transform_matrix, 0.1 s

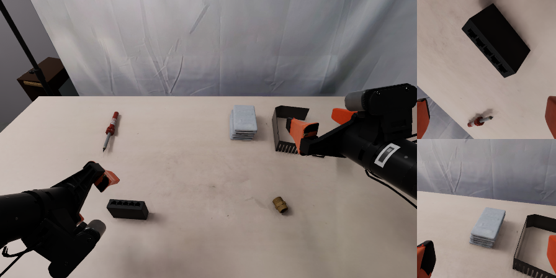R 283 -213 243, 92 27 -29, 27 -96 -2, 99. L 195 210 125, 60 -16 -78, -50 69 -53, 100. Camera -15 -9 493, 71 -1 -71, -1 -100 0
right matrix: 0.288 0.272 0.918 0.283 0.057 -0.962 0.268 -0.213 0.956 -0.025 -0.293 0.243; gripper: 0.099
left matrix: -0.620 -0.501 0.604 0.195 -0.710 0.686 -0.160 0.210 -0.335 -0.528 -0.781 0.125; gripper: 0.100

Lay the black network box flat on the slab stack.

right matrix: 0.207 0.300 0.931 0.265 0.061 -0.954 0.294 -0.213 0.977 -0.004 -0.215 0.244; gripper: 0.100
left matrix: -0.795 -0.265 0.545 0.194 -0.380 0.919 -0.107 0.196 -0.473 -0.292 -0.831 0.114
